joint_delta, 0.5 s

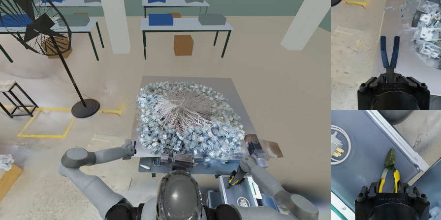R joints -156 -5 92 98 -21 28 -58, 327 -505 12, 0 0 -100, 73 69 0, 51. L joints 136 35 -64 -104 -139 8 -37, 531 316 54, 46 6 -89, 14 -99 1, 20. Camera -129 46 1280, 69 0 -72, 2 -100 2

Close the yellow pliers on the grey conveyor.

R514522512496610345438460 L468445515454537478496480
